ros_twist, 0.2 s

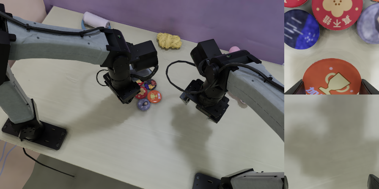R 201 -164 90, 3 3 -100, -35 -94 -4, 75. L 188 72 57, 2 -3 -100, -55 -83 1, 49. Camera -101 -67 711, 42 11 -90, 30 -95 2

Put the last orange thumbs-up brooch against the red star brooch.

right_twist: {linear: {x: 0.011, y: -0.003, z: -0.024}, angular: {x: -0.04, y: 0.04, z: -0.02}}
right_gripper: {position: 0.075}
left_twist: {linear: {x: -0.024, y: -0.003, z: -0.094}, angular: {x: 0.14, y: 0.08, z: 0.01}}
left_gripper: {position: 0.044}
